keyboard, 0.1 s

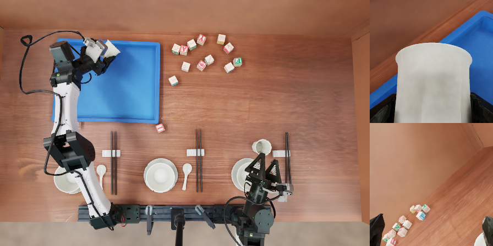R 304 739 -67, 35 -1 94, 73 63 -26, 91. L -290 867 355, 54 56 63, 72 7 -69, 57. Camera 940, 3 100 8, 100 -3 0

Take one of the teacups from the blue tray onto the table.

L> d7 r8 s5 e1 x40
